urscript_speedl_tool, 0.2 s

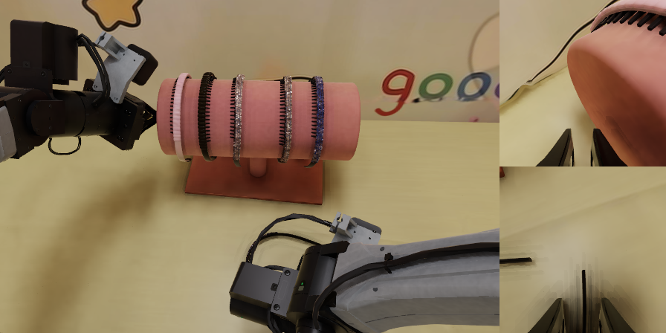R 116 572 219, 28 77 57, 90 0 -44, 25. L -168 441 429, 44 65 61, 81 0 -59, 15. Camera 591, -2 80 59, 100 3 0

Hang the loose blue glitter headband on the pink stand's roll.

speedl(in_tool([0.000, -0.002, -0.001, 0.04, -0.01, -0.01]), a=5) # right
rq_move(187) # right
speedl(in_tool([0.000, 0.000, 0.000, 0.00, 0.00, 0.00]), a=5) # left
rq_move(212) # left
